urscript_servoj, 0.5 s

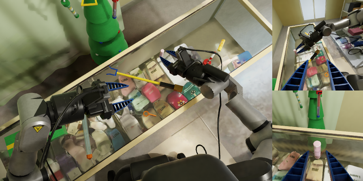R joints -19 -49 22 -94 -64 21 -107, 539 -207 46, 79 45 -41, 49 -87 -1, 40. L joints -36 50 -3 -120 -75 -72 -57, 339 23 294, 8 -92 -38, -100 -9 0, 44. Camera 186 31 910, 25 -6 -97, -25 -97 0
servoj([-0.3239, -0.8565, 0.3917, -1.6399, -1.1163, 0.3589, -1.8732]) # right
rq_move(155) # right
servoj([-0.6285, 0.8677, -0.0510, -2.0957, -1.3077, -1.2501, -0.9954]) # left
rq_move(146) # left

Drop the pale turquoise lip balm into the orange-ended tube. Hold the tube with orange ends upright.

servoj([-0.2581, -1.1071, 0.1858, -1.9805, -1.0755, 0.8319, -1.5102]) # right
rq_move(154) # right
rq_move(144) # left
